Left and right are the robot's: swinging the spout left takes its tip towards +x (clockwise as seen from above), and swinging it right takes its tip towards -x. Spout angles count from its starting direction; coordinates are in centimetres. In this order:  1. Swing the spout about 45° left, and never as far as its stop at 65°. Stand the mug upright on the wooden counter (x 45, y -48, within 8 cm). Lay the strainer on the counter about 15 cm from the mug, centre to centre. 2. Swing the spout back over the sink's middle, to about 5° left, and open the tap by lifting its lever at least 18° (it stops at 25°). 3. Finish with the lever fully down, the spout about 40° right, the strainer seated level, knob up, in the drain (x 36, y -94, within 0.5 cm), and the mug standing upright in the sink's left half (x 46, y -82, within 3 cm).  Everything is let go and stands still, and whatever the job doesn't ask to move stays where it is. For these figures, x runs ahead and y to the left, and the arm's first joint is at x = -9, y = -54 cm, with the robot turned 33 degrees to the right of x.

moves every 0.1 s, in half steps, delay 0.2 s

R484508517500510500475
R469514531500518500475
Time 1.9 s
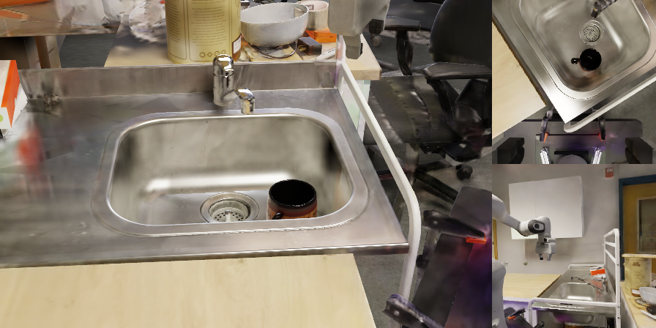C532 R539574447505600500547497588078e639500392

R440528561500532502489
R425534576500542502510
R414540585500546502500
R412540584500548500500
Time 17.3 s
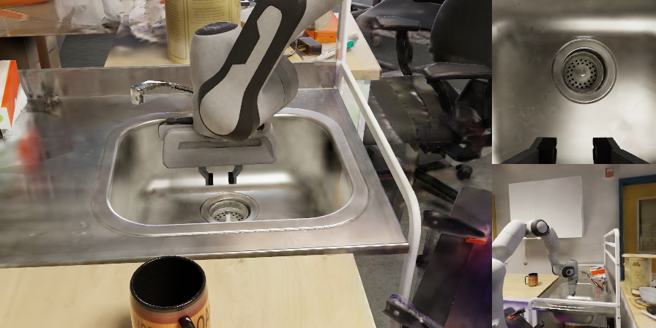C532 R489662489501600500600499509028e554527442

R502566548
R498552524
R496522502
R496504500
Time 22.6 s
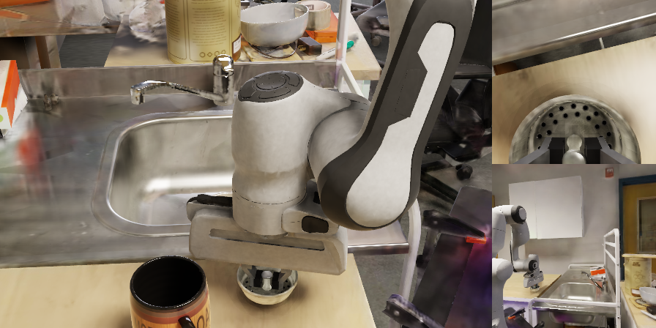C532 R506641402501600500598499482014e575500408

R498500500500500500514
hold
hold
hold
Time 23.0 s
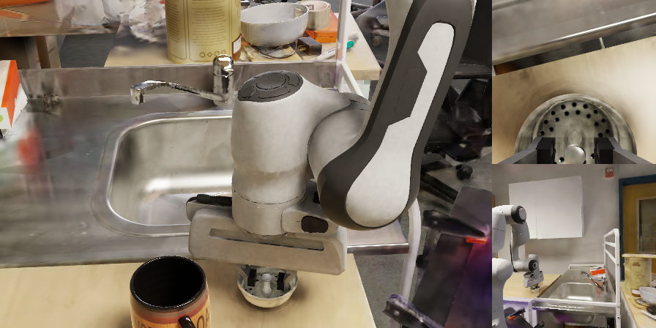C532 R506641402500600500598500482026e575500408

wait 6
R500474500
R500448500
R493422515500500500530
R489418531498502500530
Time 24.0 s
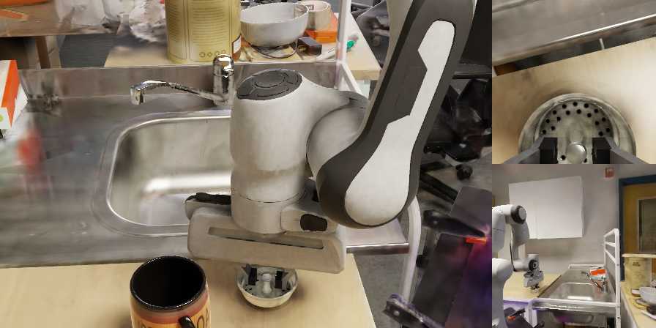C532 R505637402500600500598500482026e579499408

R469440572498508500518
R453458598500512500500
R441468615500514500500
R439468615500514498500
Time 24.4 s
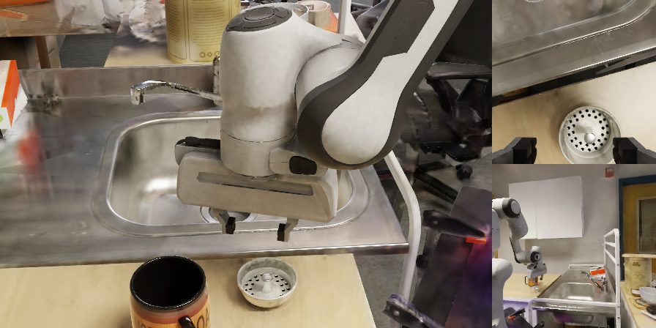C532 R499623415500600500597500477056e587496409

R440464611500512498500
R440466613500512498500
R441468615498514500500
R439466615498514500500
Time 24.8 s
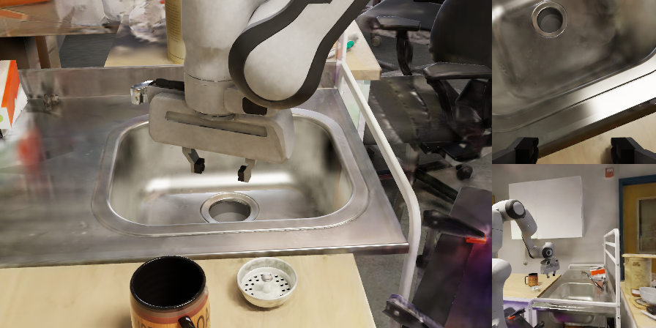C532 R485616442500600500594500465056e580499416

R439464615498514500500
R438466613500514498500
R438466613498512500500
R437466615498512500500
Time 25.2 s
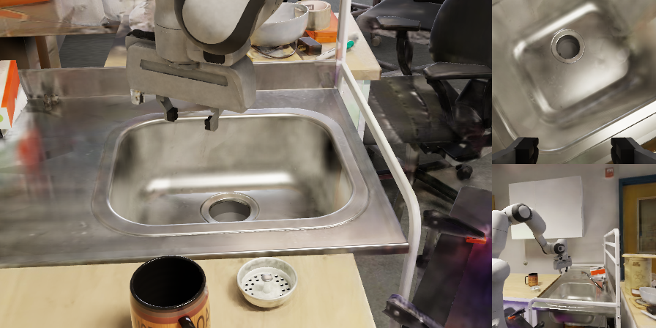C532 R475609463500600500590500456056e572503422

R439466615498514500500
R439468615498514498500
R456494610498510500500
R474516610498508500500
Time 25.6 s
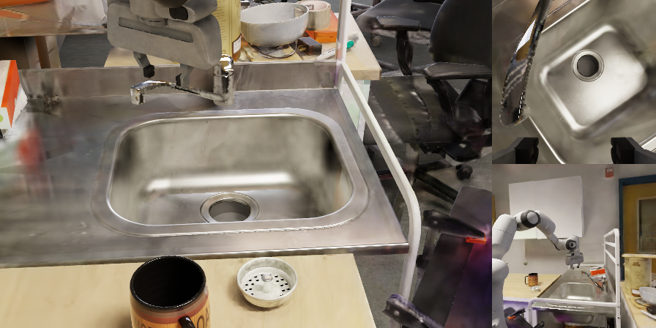C532 R462603490500600500585500447056e561514431

R500558590498504500493
R512580569498500500493
R511578533
R505560514500500502507
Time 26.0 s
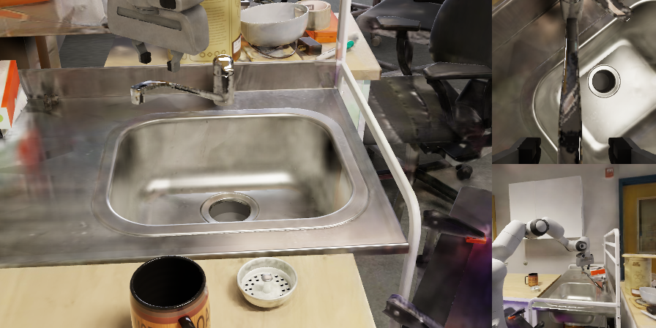C532 R461613506501600499583499445042e554523439

R513524491500490502478
R526504482500480502478
R554494475500466502492
R573494468500456502500
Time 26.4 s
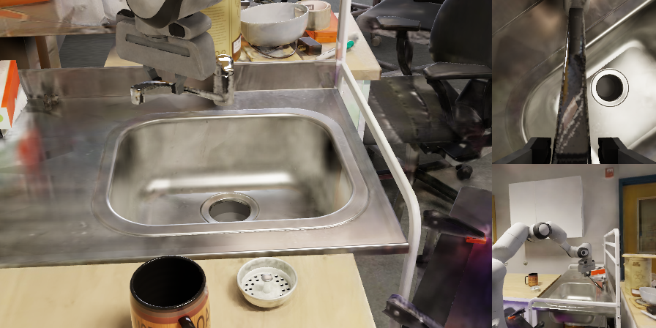C532 R464621506500600499587499451025e554524440

R583494471500452502500
R584498478500452500500
R581498489500452500500
R583498493500452502500
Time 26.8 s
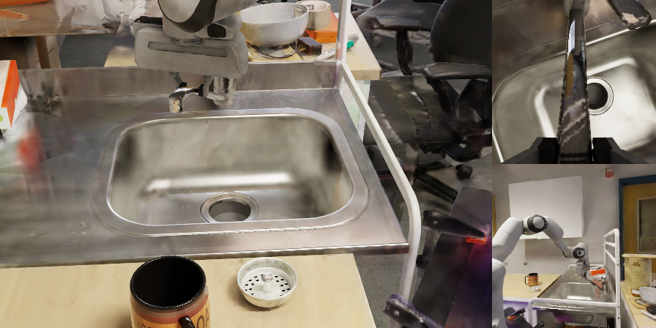C532 R479620501501600500599499484027e563515438

R564498500500464502500
R546498502500476500500
R518498502500490500500
R508498501
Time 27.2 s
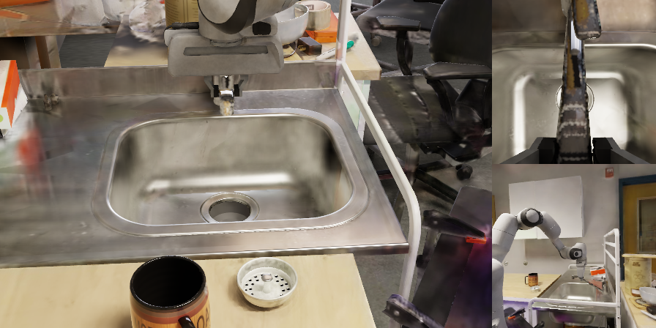C532 R491620501501600500599499511027e570509436

R504498500
R504498500
R504498500
R504498500
hold
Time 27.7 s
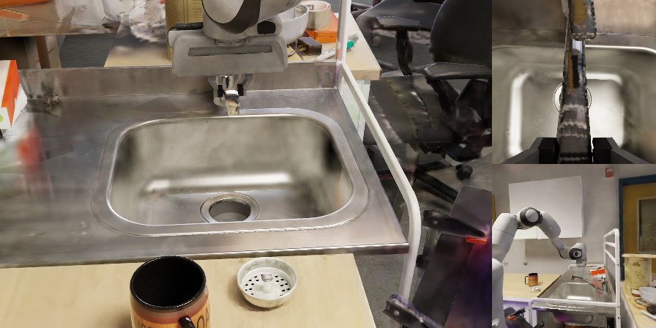C532 R492620501500600499599500511027e571508436

hold
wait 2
R498500526508498501510
R497500554514496501510
R494504592524496502496
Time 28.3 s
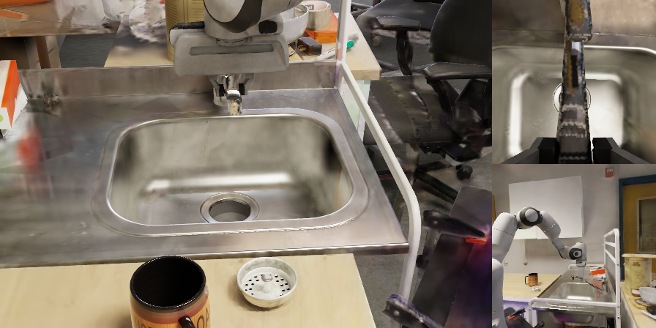C532 R492620502500600501599500512031e571509437

R490510610528494503495
R488510591524496502500
R488510561516498501500
R490504525508498501495
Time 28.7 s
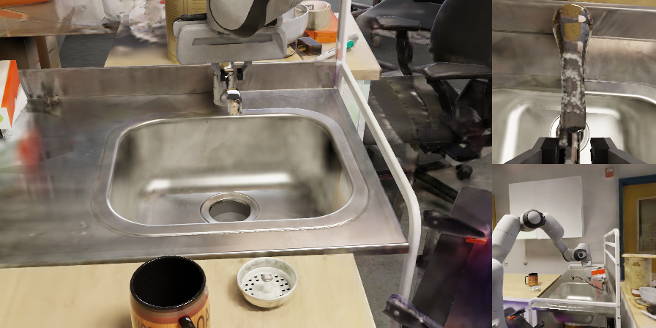C532 R491621522497598519599500516033e568513441

R495502508504500500495
R498502500502500500495
R498500500502500500495
R498500500500500500495
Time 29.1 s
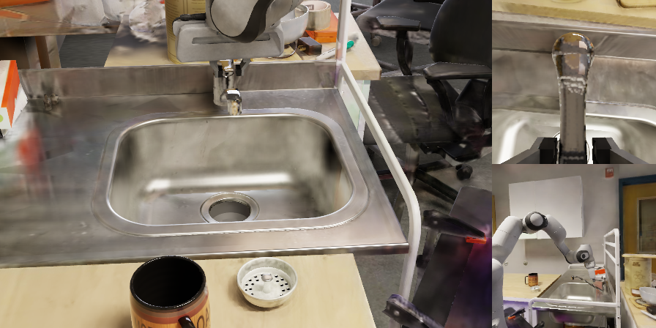C532 R490621525496598521599500516023e566515443

R498500500500500500495
R500500500500500498495
R500500500500500498495
R500500500500500498495
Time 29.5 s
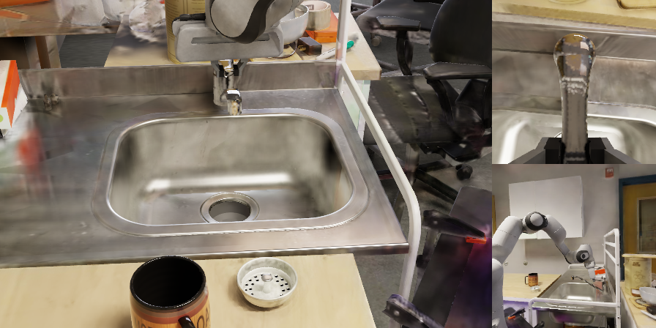C532 R490621525496598522599500516020e566515443

R500492502488500499508
R500484504476500496500
R499470510460500494500
R497462514454500494500
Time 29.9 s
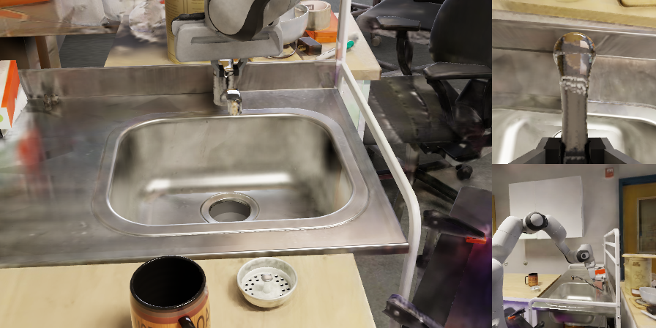C532 R490620525498599514599499516020e566516445

R497468514456500494500
R499474514464500495500
R499486510482500496500
R499494506
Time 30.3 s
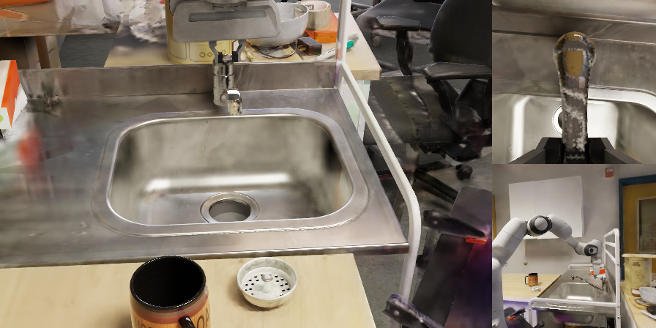C532 R490614527503599485599500516020e566520451

R500500502502500500514
R500500502502500502510
R500500502500500502506
hold
